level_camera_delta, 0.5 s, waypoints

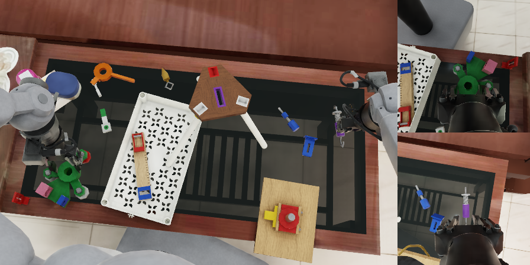R 393 1140 350, -4 99 12, 100 2 10, 34. L -340 1133 236, 1 97 -25, -100 1 -2, 54. Camera 1193, 0 96 29, 100 0 0

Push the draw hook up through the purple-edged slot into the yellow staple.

R500500500500500500499 L539387515500492501459
